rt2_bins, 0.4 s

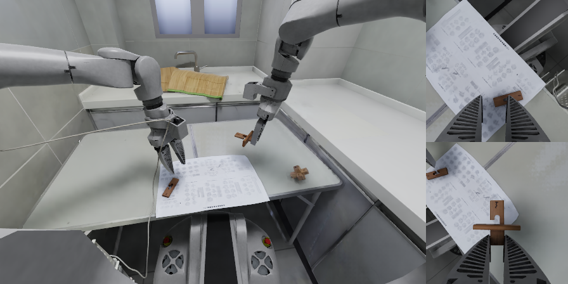R 311 -141 166, 4 14 -99, 86 -51 -4, 27. L 224 157 105, -4 -17 -99, -84 54 -6, 50. Base. Camera -237 25 554, 81 0 -59, 1 -100 1

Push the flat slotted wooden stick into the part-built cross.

0 128 128 128 128 128 128 255 129 135 125 140 118 73 148 128 128 128
